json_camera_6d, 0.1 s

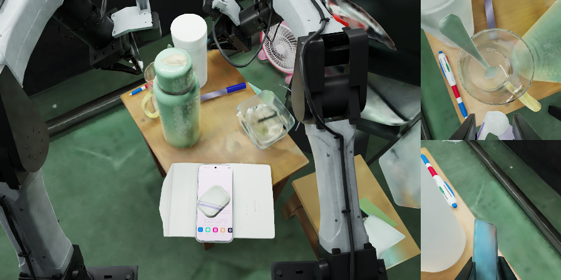R 3 -226 820, -78 25 57, 5 -89 45, 16. L -144 -148 683, 45 36 82, 19 86 -48, 27. Camera 718, -2 -41 -91
{"right": {"position": [0.003, -0.226, 0.820], "rotation": [-0.622, -0.383, -0.683, 0.049, -0.889, 0.454], "gripper": 0.016}, "left": {"position": [-0.144, -0.148, 0.683], "rotation": [0.873, -0.368, -0.320, 0.185, 0.857, -0.480], "gripper": 0.027}}

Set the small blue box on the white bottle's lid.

{"right": {"position": [0.027, -0.254, 0.760], "rotation": [-0.618, -0.410, -0.671, 0.133, -0.895, 0.426], "gripper": 0.012}, "left": {"position": [-0.144, -0.147, 0.683], "rotation": [0.873, -0.369, -0.320, 0.187, 0.857, -0.480], "gripper": 0.024}}
